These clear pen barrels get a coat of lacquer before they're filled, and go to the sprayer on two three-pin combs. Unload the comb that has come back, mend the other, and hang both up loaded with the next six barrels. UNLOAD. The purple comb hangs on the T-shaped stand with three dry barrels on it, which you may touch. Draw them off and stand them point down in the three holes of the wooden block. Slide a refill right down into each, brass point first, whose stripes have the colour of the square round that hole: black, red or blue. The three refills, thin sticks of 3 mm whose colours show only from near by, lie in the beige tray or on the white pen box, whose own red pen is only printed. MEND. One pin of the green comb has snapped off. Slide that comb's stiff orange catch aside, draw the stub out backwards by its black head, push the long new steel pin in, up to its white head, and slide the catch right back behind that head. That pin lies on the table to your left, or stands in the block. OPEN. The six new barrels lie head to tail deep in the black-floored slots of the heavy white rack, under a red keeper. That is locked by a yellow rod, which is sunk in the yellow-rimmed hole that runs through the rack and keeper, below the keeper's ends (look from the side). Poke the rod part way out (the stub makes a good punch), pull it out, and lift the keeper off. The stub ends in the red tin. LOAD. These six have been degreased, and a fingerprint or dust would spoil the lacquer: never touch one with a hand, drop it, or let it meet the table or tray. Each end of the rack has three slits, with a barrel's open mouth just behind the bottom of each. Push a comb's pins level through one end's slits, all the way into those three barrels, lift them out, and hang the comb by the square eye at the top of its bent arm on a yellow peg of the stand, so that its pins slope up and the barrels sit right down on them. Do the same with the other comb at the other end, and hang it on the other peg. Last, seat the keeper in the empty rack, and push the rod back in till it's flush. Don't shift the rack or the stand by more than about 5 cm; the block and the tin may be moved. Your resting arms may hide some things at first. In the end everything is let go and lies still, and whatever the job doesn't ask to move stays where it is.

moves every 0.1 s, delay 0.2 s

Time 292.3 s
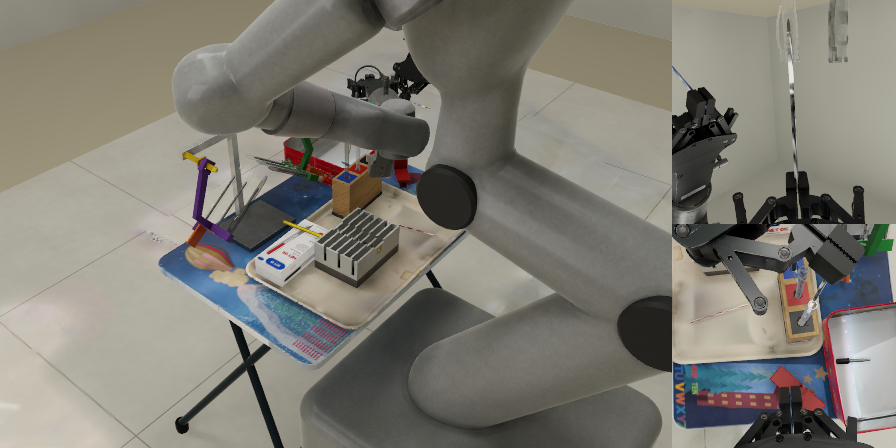C537 R532662572466586461424500566001e625573574 L516643564487514598401500487002e468598458

hold
L501512500
L501524501
L502532499
L503532499
L503532499
L503531499
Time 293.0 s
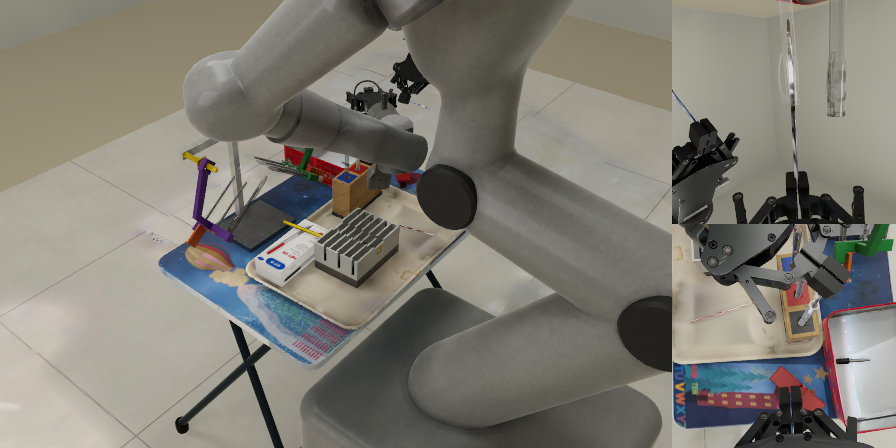C537 R532662572466586461424500566001e625573574 L515654564487513598401500487002e472601459

L502524498
L502518498
L502509499e504501505
L502504499e501499504
L501500500500501501514
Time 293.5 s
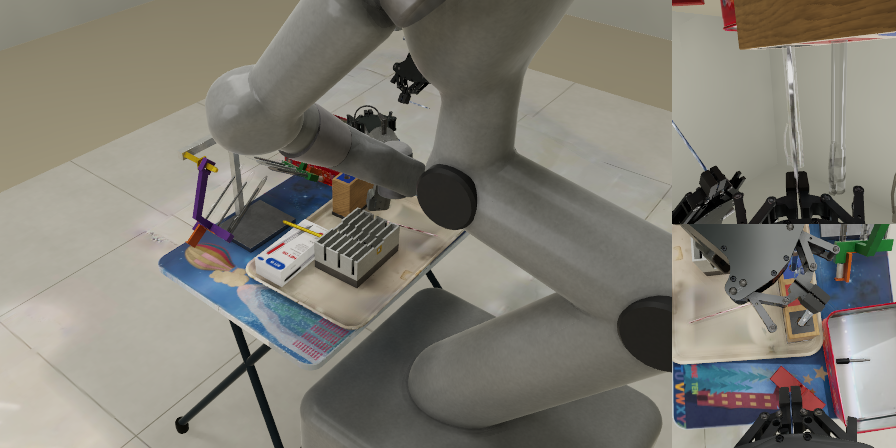C537 R532662572466586461424500566001e625573574 L516664564487514598401501487002e477605459

L500500500500501500513
L500500500500500500510
hold
hold
hold
